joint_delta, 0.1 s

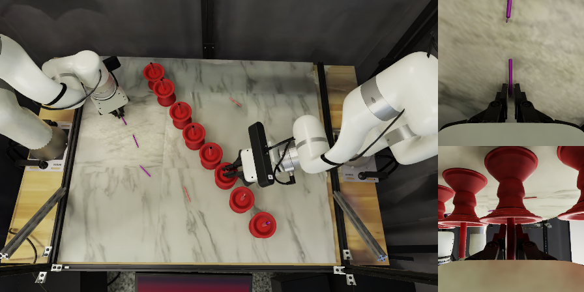R joints 16 -4 -25 -168 34 174, -112 -80 97, -13 87 -47, -99 -14 0, 11. L joints 28 -19 -8 -2 27 -94, 123 308 14, 0 0 -100, -55 84 0, 9. Camera -341 -27 947, 35 -3 -94, 1 -100 3

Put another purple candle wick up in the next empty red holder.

R500500500500500500497 L500503501499496500499
